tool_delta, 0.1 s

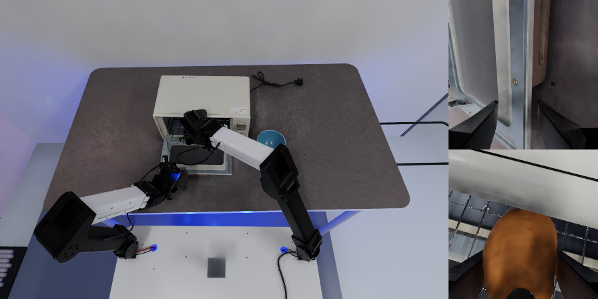R -94 811 548, -12 78 61, 97 -3 22, 58. L -213 878 416, 1 69 73, -1 73 -69, 38. Camera 917, -1 86 50, 100 1 0

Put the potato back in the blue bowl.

R496497488500500501459 L500500500500500500501
